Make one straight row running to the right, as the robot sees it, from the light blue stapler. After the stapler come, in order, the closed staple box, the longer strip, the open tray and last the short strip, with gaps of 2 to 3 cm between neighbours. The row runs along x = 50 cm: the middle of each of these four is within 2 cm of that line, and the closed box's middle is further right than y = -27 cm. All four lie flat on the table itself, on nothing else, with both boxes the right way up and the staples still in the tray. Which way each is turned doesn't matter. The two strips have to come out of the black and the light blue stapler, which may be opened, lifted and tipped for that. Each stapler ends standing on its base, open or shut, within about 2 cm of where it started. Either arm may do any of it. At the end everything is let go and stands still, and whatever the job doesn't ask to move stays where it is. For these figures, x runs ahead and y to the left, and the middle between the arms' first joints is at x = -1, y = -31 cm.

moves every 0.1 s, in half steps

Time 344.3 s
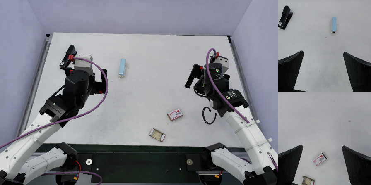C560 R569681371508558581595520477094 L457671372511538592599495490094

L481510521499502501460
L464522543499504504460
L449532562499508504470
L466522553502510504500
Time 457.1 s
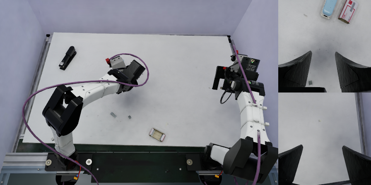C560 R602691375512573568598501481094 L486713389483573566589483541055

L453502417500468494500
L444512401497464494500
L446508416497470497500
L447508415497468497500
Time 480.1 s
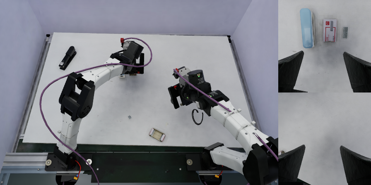C560 R551704367469574560588500547084 L491715413500576565600499502094

R447516469500480500500 L452432481514502494500
R433520458500474500500 L434438465510502495500
R449514467500480500500 L448438477511502494500
R453516466499480501500 L448430483514502494500
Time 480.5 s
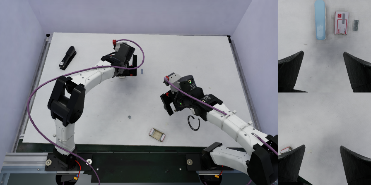C560 R541708361461574555581499559084 L482711407500576564600499502094

R454516461499480501500 L447436479514502494500
R442520451499474501500 L433446464508504497500
R453516460499480501500 L448448474510502495500
R457516458500480503500 L447444479510502495500
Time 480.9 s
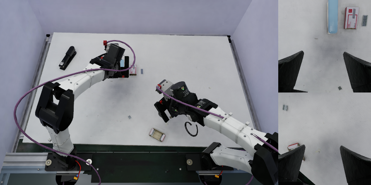C560 R534710354454574549573499569084 L472708402500576565600499502094

R459516455500478503500 L445448472508504497500
R449520440499472501500 L431454460506504497500
R459514453500478500500 L445456469507502498500
R464514454500480500500 L445454469507504498500
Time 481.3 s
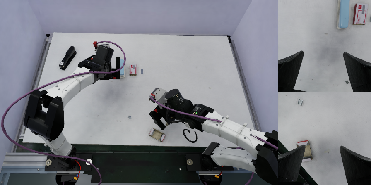C560 R528713347448574543563499578084 L463704398500576565600498503094

R465516449500478500500 L444460463506504500500
R460522434499472501500 L429466450
R469516451499480501500 L441468461
R481524464496486496500 L443464462503504500500
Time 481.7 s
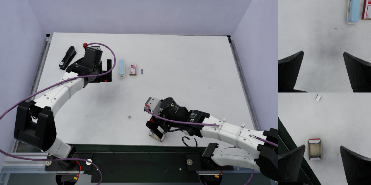C560 R523716338443574535552499586084 L454701392499576565600498503094

R487534472494490492500 L444466460
R487548467489490488500 L429474447499506501500
R493546472489492488500 L444476458
R499532483492498490500 L445472456500506503500
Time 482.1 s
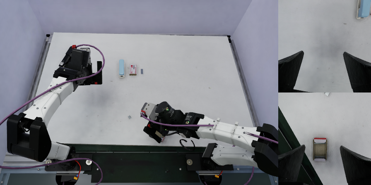C560 R521720334445578530547500588084 L444698386499576565600499504094

R501514496 L445474456500506503500
R500508497 L435478450497506503500
R500508497 L445480456
R501508496 L457480461501506501500
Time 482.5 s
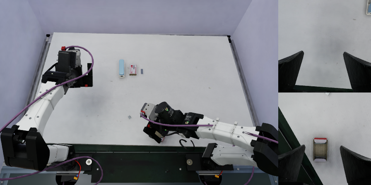C560 R521721334445578530547500588084 L435695381497577564600500505094

R501508496 L469486466500508500500
R501508496 L469490466499508501500
R503508497 L470486470
R503508497 L477486474501506501500
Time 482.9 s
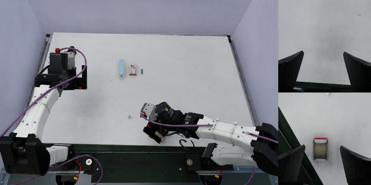C560 R521721334445578530547500588084 L429694377497577563600501504094

R503508497 L483488477
R503508497 L485490481
R503508497 L486490482
R503508497 L486490482
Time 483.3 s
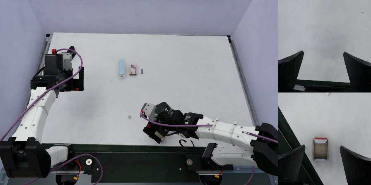C560 R521721334445578530547500588084 L427693375497578563600501503094

R503506497 L488490484
R503506497 L491490486
R501506499 L497492489
R503506497 L501492493
